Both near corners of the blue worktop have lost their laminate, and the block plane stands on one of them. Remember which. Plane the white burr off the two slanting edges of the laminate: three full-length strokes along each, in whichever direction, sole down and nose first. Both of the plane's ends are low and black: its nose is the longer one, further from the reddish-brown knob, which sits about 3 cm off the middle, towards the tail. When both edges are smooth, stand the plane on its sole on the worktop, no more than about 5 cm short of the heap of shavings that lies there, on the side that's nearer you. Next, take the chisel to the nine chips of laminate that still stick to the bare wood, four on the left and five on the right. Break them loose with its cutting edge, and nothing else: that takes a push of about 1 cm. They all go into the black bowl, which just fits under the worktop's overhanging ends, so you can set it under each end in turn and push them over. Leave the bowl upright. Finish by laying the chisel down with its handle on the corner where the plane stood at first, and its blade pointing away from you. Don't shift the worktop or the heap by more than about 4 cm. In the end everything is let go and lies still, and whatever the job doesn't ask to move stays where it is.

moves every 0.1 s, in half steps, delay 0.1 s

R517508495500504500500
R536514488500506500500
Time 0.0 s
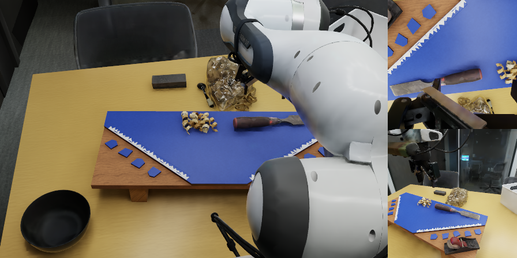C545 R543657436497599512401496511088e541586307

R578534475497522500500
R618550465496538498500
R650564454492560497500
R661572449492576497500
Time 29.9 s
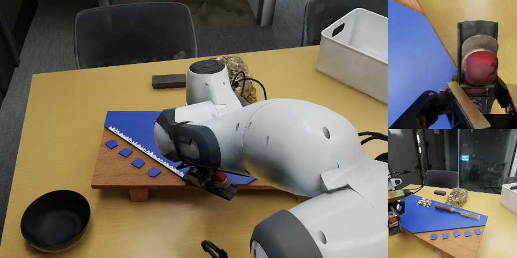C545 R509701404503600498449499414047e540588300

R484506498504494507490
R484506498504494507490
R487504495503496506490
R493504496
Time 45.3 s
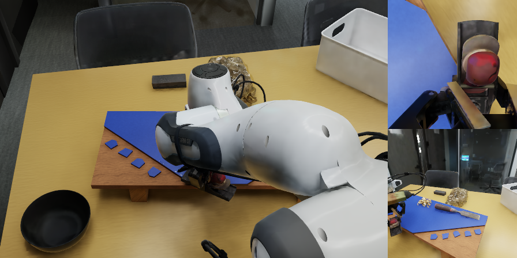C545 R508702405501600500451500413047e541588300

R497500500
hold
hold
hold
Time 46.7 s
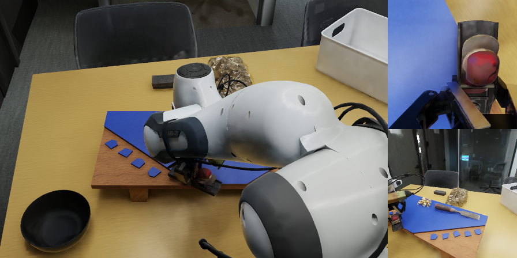C545 R498706412499600502451501413047e538586312

R405512585
R404514588
R406512590
R406512590499500493490
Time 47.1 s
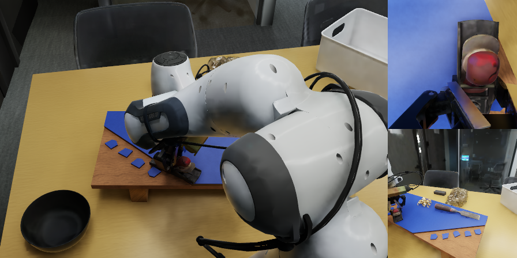C545 R485706422498600501451500413047e533585326

R407514588497500494490
R407512585497500494490
R409512584496500493490
R410512583496500493490
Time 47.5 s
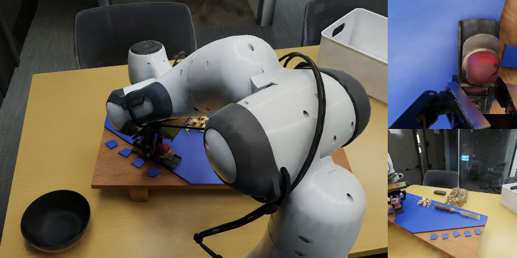C545 R469706435497600503451501413047e528589342

R410512583495502491490
R410512583493502493490
R410512586493502493490
R409512587496500493490
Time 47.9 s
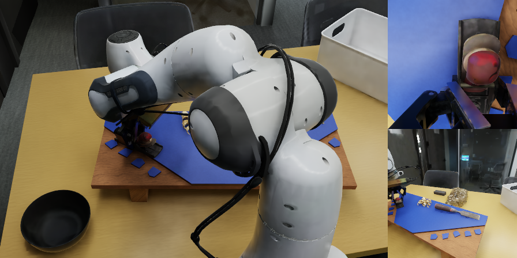C545 R458706444497600503451501413047e524593353

R410512588496500493490
R410510588496502493490
R414510584496502493490
R420510582496502493490
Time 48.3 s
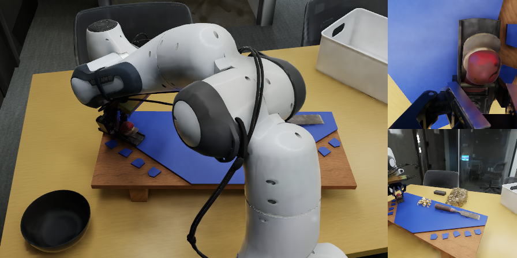C545 R444706455497600502451500413047e517601365

R433510575497502491490
R442510569497502491490
R456508558497502491490
R466508552499502493490
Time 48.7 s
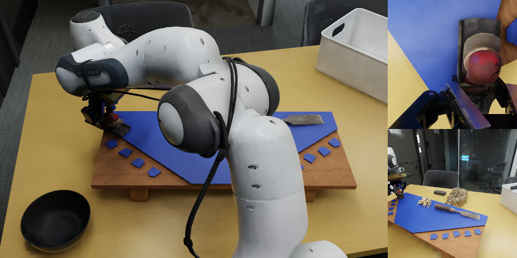C545 R432706464497600501452499412047e510611374

R479484542500504492490
R489460535500504492490
R514452514500504492490
R534454495500502492490
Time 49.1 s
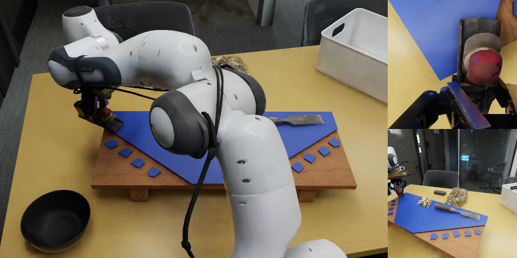C545 R428703468497600500452499413047e508615377

R579458458500502492490
R616460422499502490490
R654460389500502492490
R673460366
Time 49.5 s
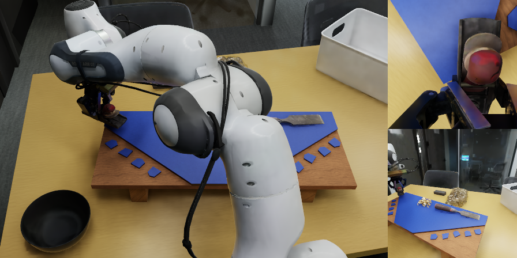C545 R436699464499600500450500413047e512609371

R685464349
R689470339
R689478336
R685482338
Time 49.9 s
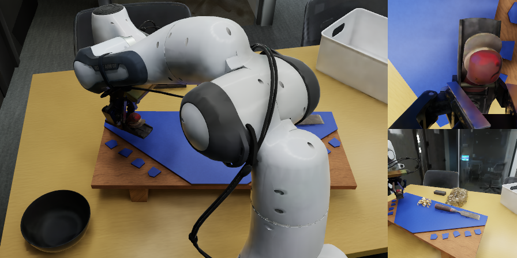C545 R455695449499600499450499414047e522595356

R684484342
R682486346
R678490350
R675492353
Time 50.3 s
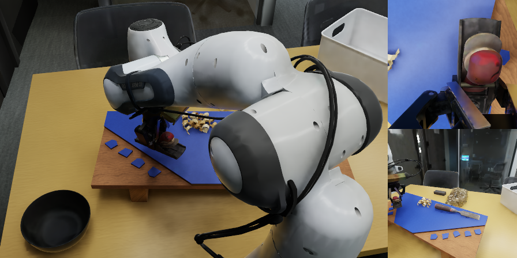C545 R479694429500600498450499414047e532586331

R665508360506498500490
R655520367506498500490
R619536395506496500490
R585546424506496500490
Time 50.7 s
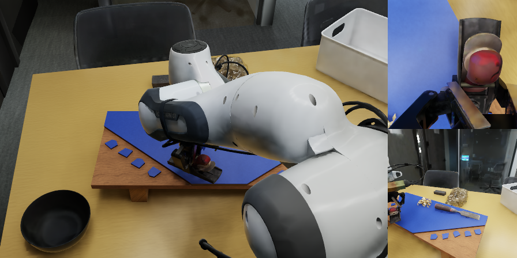C545 R501696411501600498449499414047e539586309

R545540460506496500490
R519532485
R506518500
R501510507
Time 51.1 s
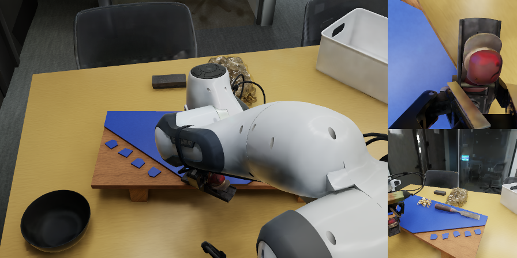C545 R508702404501600500450500414047e542588300

R501504507
R500504506
R501502504
R503502503
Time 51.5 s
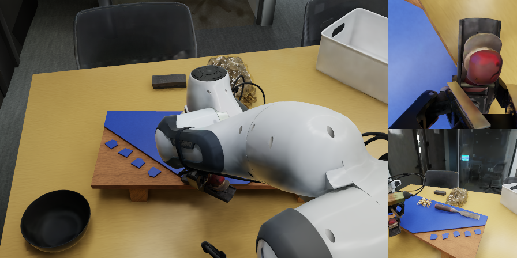C545 R508703404500600501450501414047e542588300

hold
hold
R503500503
R503500503
R504500504
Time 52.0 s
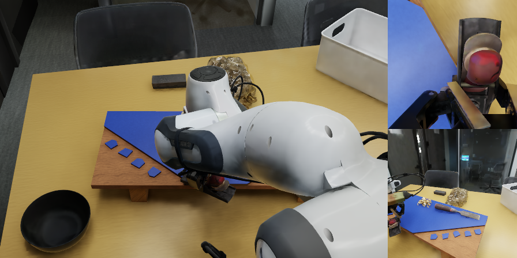C545 R508703404501600501451501413047e542588300

R503500503
hold
hold
hold
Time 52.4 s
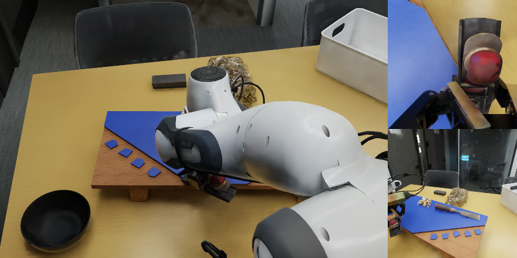C545 R508703405501600501451501413047e541588301

hold
R491504508499500501490
R484510512497500503490
R477514519
R471516525
R461516532
R452516537
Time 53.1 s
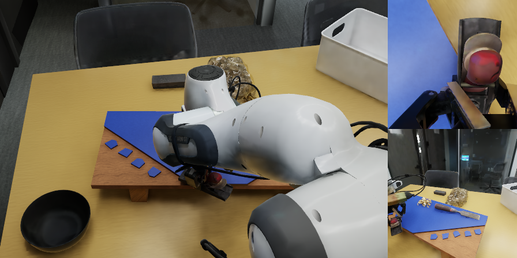C545 R505705408500600500452500413047e539587306

R441512545
R431510552
R418510562497506500490
R409510570497506500490
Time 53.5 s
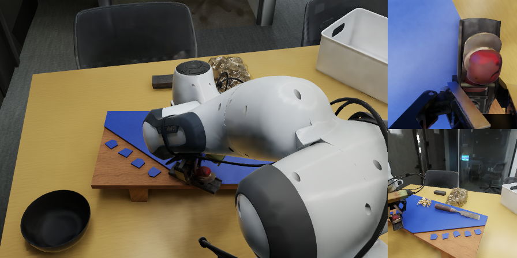C545 R497706414499600500453500412047e536585316

R403510575499506499490
R402510580497506497490
R403510581499504496490
R406510581497504494490
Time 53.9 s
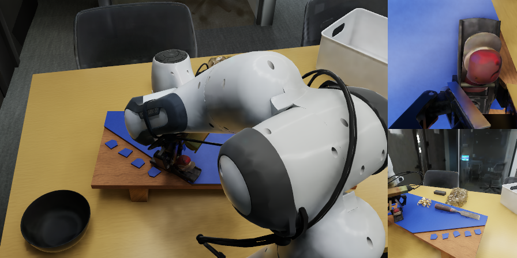C545 R484706424497600500452499412047e533586328

R408510580497504494490
R409508578497504494490
R409508576497504491490
R409508576496504490490
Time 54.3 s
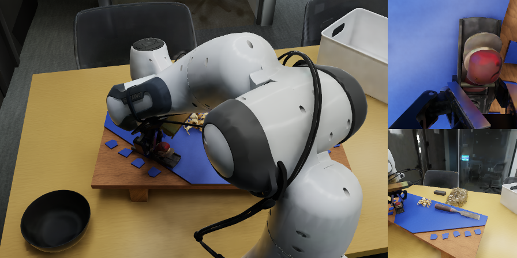C545 R470706436496600501452499412047e528589343

R409508576496504490490
R409508576496504490490
R410508577497504491490
R410508577497504491490
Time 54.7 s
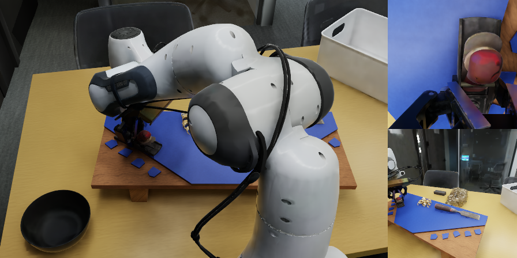C545 R457706446496600500452498412047e523594356

R410508580499504490490
R409506578499504490490
R415506576499504490490
R420506570499504490490
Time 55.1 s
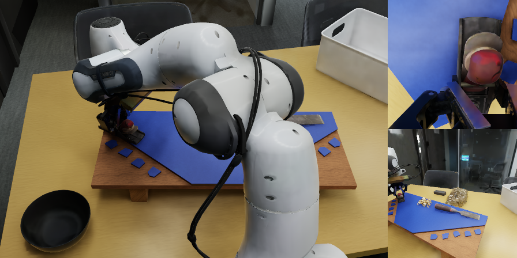C545 R443706457495600500453497412047e517603367

R432506562500506489490
R441506557500506489490
R452504546502506487490
R462504539502504487490
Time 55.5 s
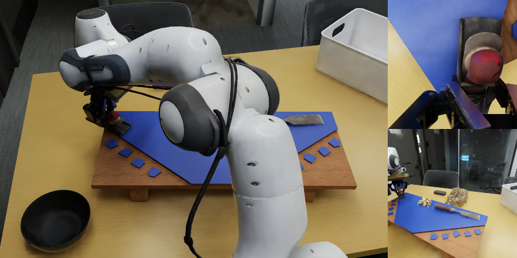C545 R433706466494600498452496412047e511612376

R474480528502504487490
R482458522502504487490
R508452503503508486490
R530456485503512486490
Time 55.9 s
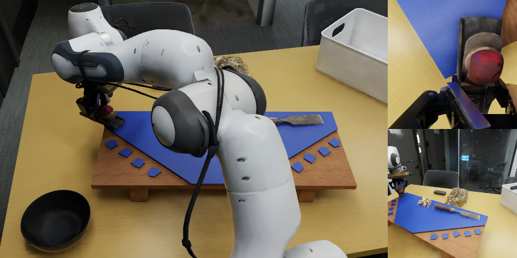C545 R428704470494600497452495412047e508617379

R575462451503532486490
R614462419502548487490
R653462388502572487490
R677462367502590490490
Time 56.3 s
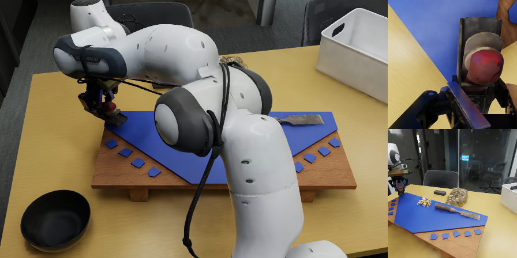C545 R434700468496600498441496420047e511612375

R690466352502608490490
R695472345502618490490
R689480345502622493490
R681484347502626493490
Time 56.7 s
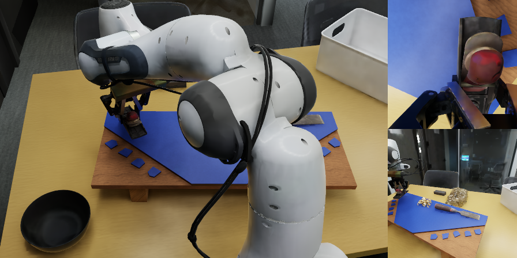C545 R457695454498600498409497458047e522596359

R673486351503626494490
R668488357504626496490
R666488358504626496490
R666490358504626496490
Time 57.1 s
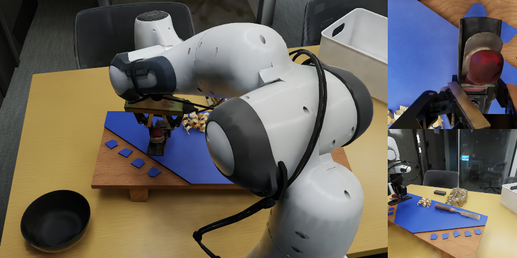C545 R480694437499600497402500519047e531587338

R669494356506622497490
R669496356506618497490
R663512358504602499490
R656524362506588500490
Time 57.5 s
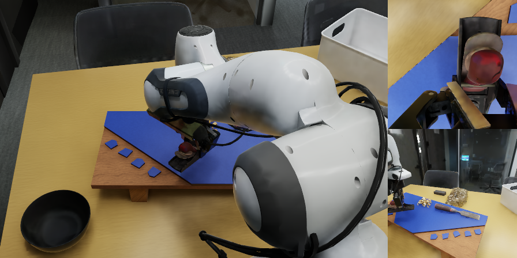C545 R504694421500600497428502570047e538585316

R624540387506564500490
R596550412506544500490
R559546446506526500490
R538538470503516500490
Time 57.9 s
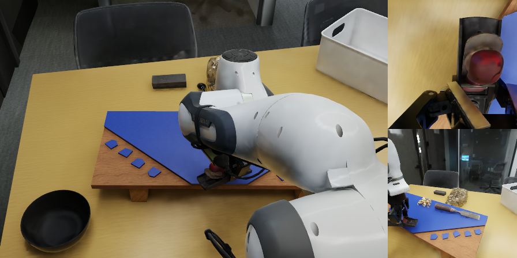C545 R524700407500600499453501588047e540588299

R522526485503512500490
R516516493501508499490
R512510492501506499490
R509508492499506499490
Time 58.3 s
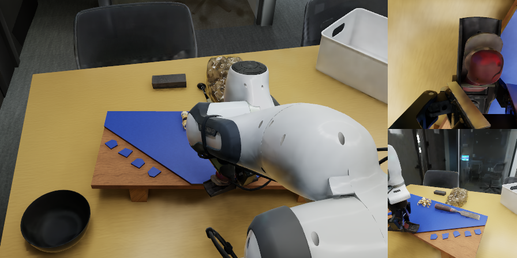C545 R526702406499600500455500589047e539589297

R507508490
R507508490
R507508490
R507506490
R506506492
R504504493
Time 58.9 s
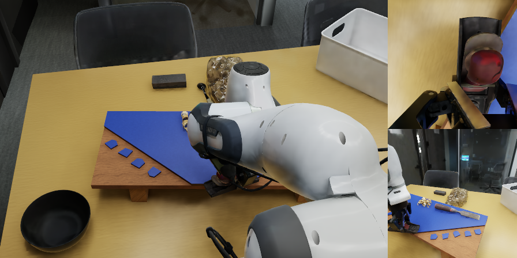C545 R527703406499600499457500590047e540589297

R502502496
hold
hold
hold
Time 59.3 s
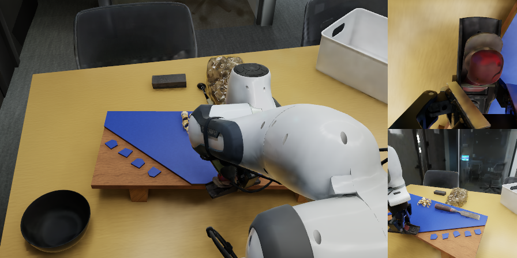C545 R527703405500600499458501591047e540589297

hold
hold
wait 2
R507506504504500502490
R513514507508500503490
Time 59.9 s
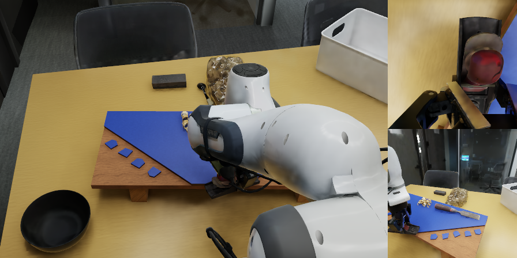C545 R527703405500600499458501591047e540589297

R522518512508500503490
R528518515
R540516522
R550514532
